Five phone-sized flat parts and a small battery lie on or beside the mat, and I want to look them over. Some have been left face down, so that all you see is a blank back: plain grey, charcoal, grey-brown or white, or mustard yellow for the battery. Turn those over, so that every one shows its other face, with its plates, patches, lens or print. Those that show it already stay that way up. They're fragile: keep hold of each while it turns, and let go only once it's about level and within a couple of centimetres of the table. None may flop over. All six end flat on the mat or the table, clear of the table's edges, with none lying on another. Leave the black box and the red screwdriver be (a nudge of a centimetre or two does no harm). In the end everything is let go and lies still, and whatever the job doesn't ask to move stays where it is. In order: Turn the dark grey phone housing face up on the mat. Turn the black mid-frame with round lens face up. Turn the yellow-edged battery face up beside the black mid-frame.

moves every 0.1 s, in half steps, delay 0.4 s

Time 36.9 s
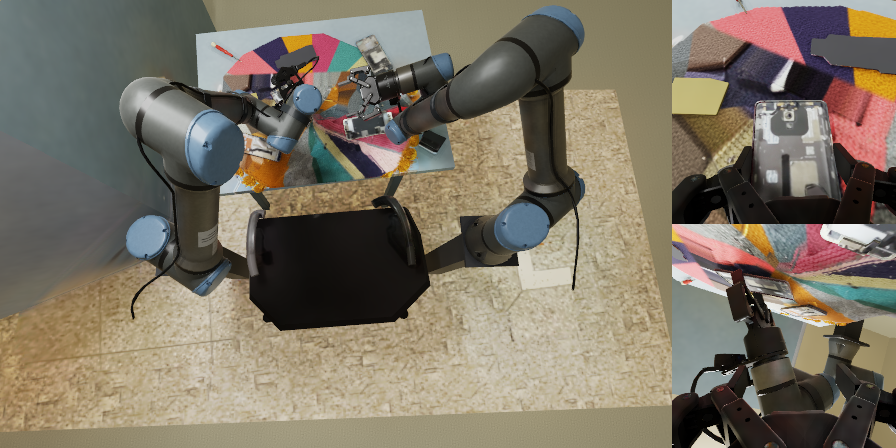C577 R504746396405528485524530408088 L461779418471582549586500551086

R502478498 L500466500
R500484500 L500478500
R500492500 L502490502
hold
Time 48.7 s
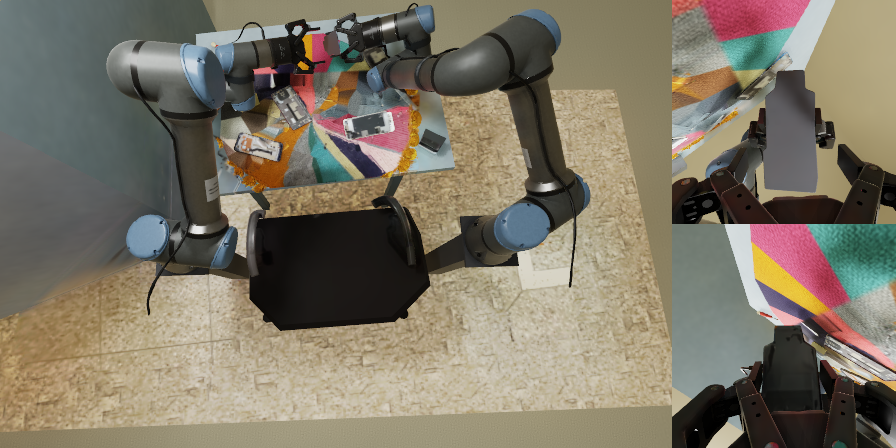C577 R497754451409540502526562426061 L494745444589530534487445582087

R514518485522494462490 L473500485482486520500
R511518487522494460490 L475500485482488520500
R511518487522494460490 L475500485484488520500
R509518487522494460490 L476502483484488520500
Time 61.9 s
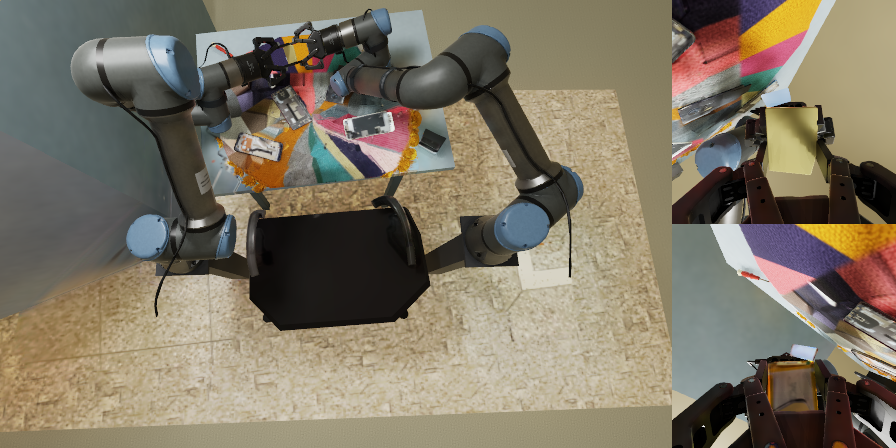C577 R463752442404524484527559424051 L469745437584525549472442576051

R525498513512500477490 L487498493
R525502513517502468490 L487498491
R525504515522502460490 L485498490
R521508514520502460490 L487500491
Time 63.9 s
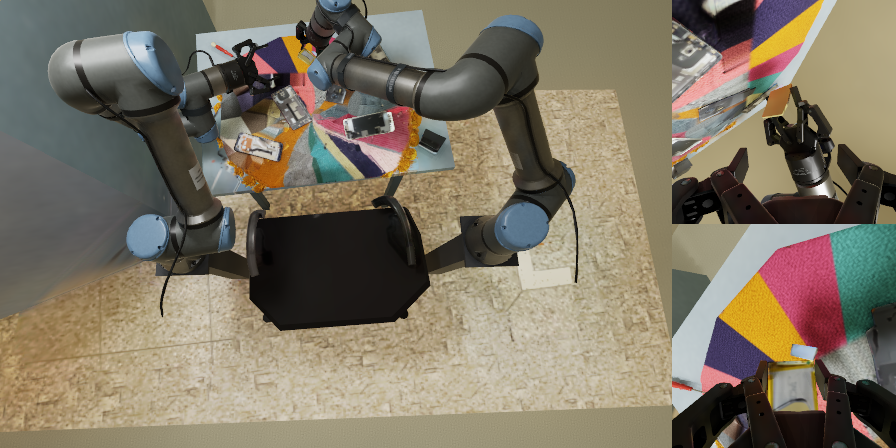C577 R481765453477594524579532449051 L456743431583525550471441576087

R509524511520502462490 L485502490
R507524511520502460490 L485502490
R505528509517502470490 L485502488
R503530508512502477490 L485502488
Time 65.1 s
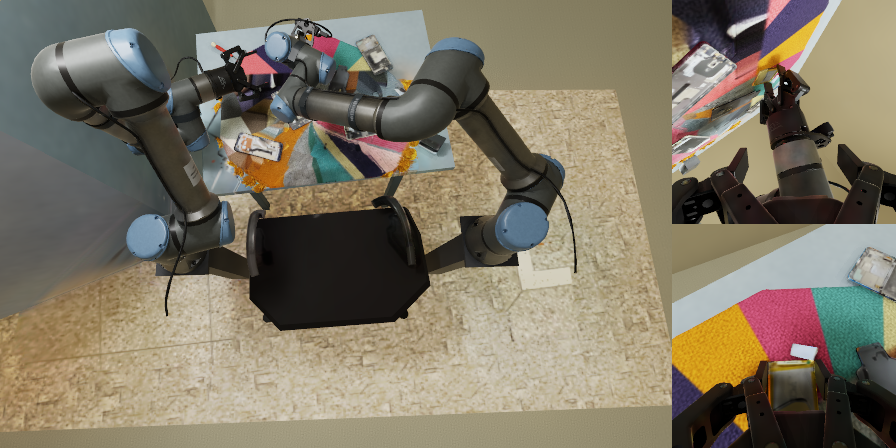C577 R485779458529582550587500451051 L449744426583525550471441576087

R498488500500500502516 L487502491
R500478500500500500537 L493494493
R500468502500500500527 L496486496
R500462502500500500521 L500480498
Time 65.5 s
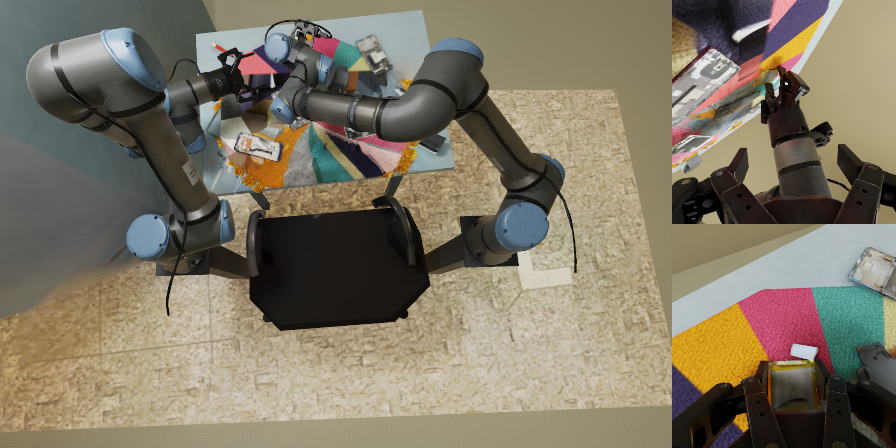C577 R485779458529582550587500451051 L446744424583525550471441576087

R498460502500500502508 L500480498
R500462500 L500480498
R500462502 L500480498
R500466502 L500482498
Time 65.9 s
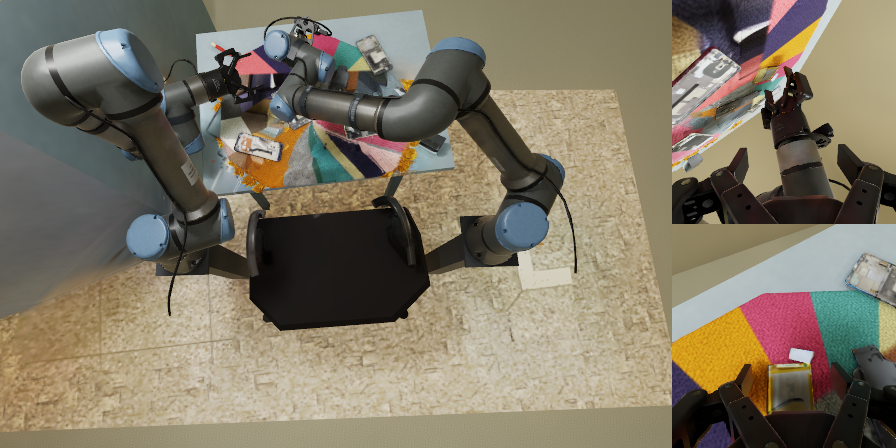C577 R485775458529582550587499451088 L445742424583525550471441576087

R500478502 L500490498
R500490500
R500494500
R500496500
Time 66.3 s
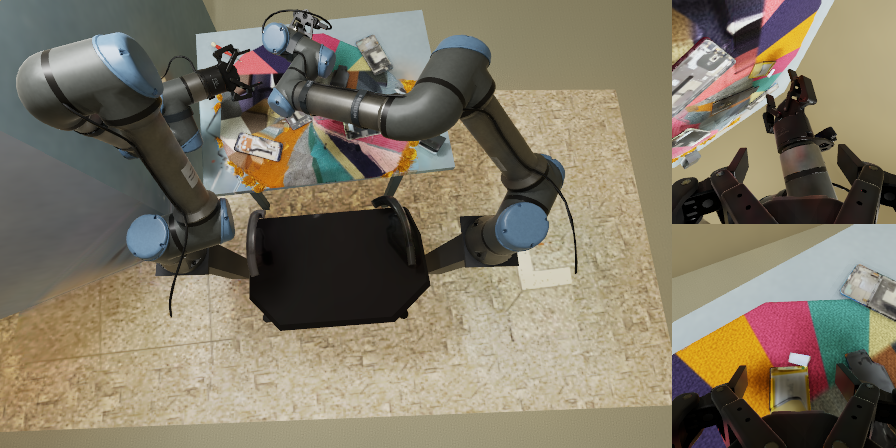C577 R485769458528582550587499451088 L445738424583525550471441576087

hold
hold
hold
hold
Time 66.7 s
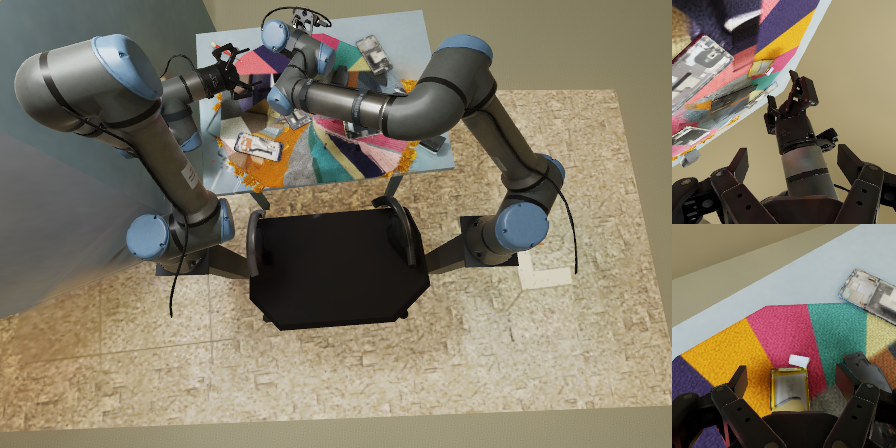C577 R485768458528582550587500451088 L445738423583525550471441576087

hold
hold
hold
hold
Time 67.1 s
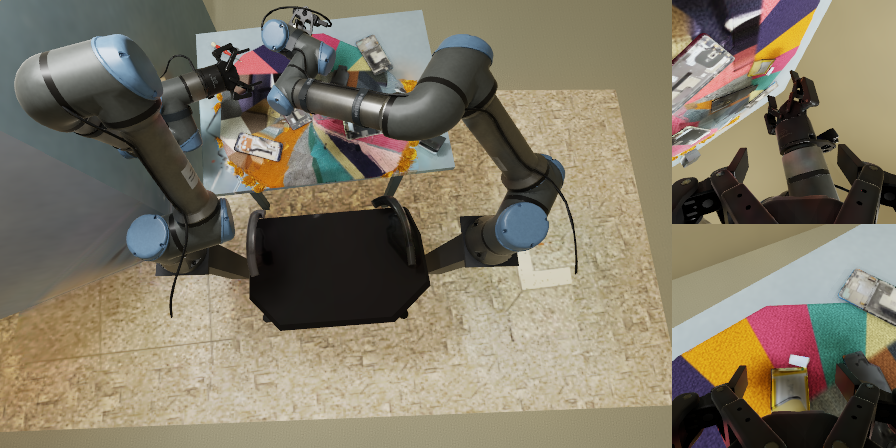C577 R485767458528582550587500451088 L445738423583525550471441576087

hold
hold
hold
hold
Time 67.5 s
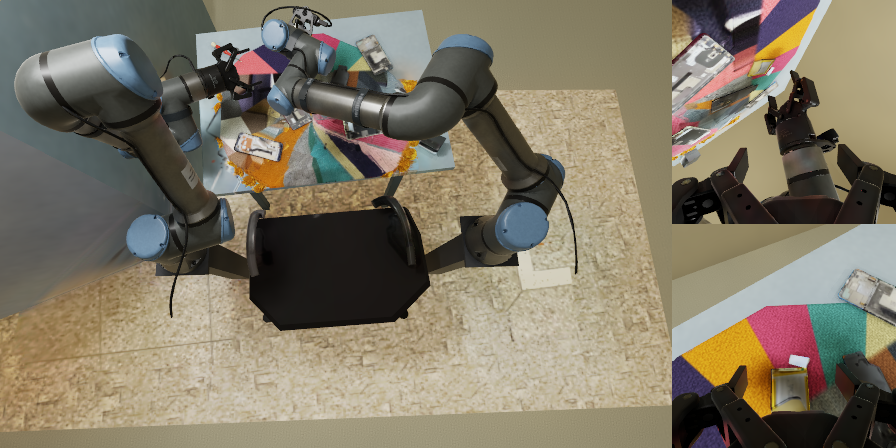C577 R485767458528582550587500451088 L445738423583525550471441576087

hold
hold
hold
hold
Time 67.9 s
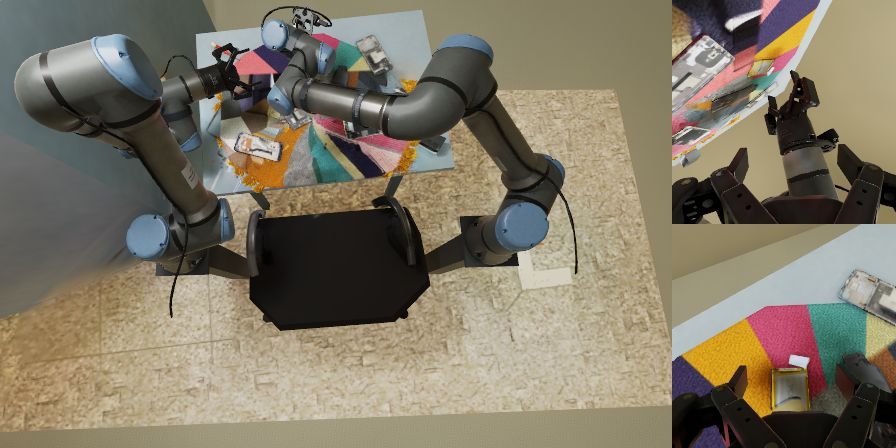C577 R485767458528582550587500451088 L445738423583525550471441576087

done
